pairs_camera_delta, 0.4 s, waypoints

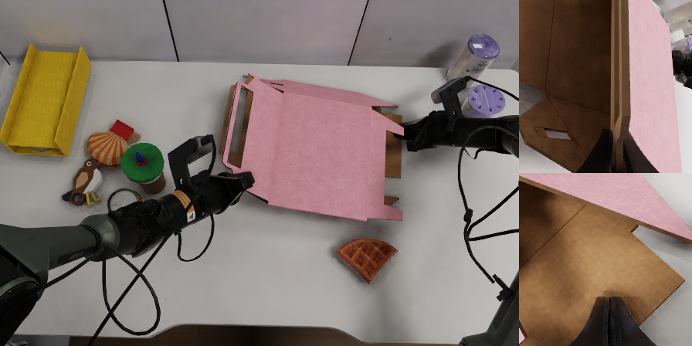R 299 -91 971, -68 -10 72, 68 -43 59, 0. L -24 10 788, 67 -31 67, 63 -23 -74, 2. Camera 863, 1 -40 -91

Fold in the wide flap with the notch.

R: position x=-3 y=+12 z=+10 rotation rx=-1.5 ry=-0.1 rz=-0.4 | L: position x=+3 y=-17 z=-1 rotation rx=-0.5 ry=+0.6 rz=-1.4 grip=-2
